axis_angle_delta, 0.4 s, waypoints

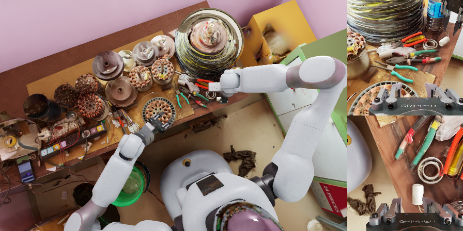R 380 -296 493, -3 -3 -100, 90 -45 -1, 36. L 411 1 576, 28 -68 -68, -93 -37 -1, 43. Camera 231 59 1735, 14 -7 -99, -44 -90 0

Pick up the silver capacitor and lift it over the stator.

right position: 0.5 -0.3 -0.6; rotation: -0.90 0.34 0.28 3.7; gripper: 3.5
left position: 0.0 -1.0 -0.4; rotation: 0.22 0.21 -0.95 1.7; gripper: 4.2
